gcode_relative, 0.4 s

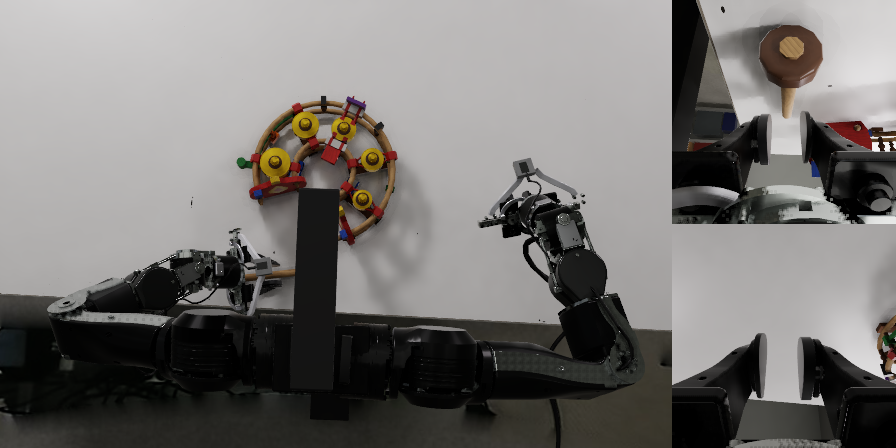R 287 -306 148, 45 11 -89, -26 97 -1, 25. L 138 103 43, 13 -71 -70, 98 19 -2, 27. Camera 10 -17 1560, 15 1 -99, 7 -100 0

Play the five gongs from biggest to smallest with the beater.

T1 G91 G1 X0.0 Y0.0 Z0.0 A0.0 B0.0 C0.0 S25.5
T2 G91 G1 X0.5 Y4.8 Z22.1 A0.0 B0.0 C0.0 S28.5
